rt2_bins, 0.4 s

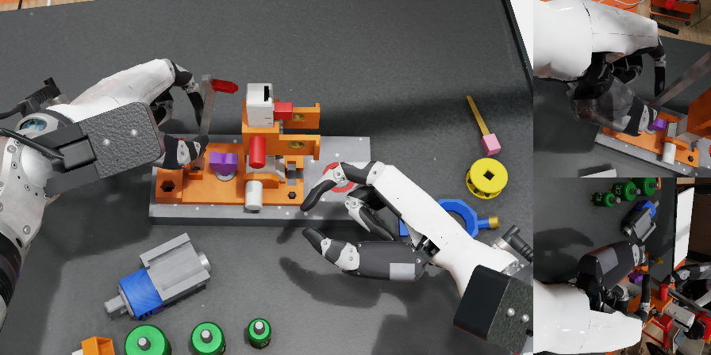R 310 -28 148, 12 96 -25, 98 -8 16, 16, tips 11 89 181, 0 120 181, -11 82 116, -28 85 117, -46 87 119. L 418 49 121, -11 -65 -75, -99 16 1, 7, tips 6 -91 180, -4 -116 176, -16 -83 118, -33 -83 117, -51 -87 118. Camera 94 36 769, 39 -5 -92, -14 -99 0

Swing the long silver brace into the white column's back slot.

0 128 128 128 128 128 128 195 128 128 128 128 128 128 128 128 128 128 128 128 128 128 128 128 128 127 128 128 128 255 128 128 128 128 128 128 128 128 128 128 128 128 128 128 128
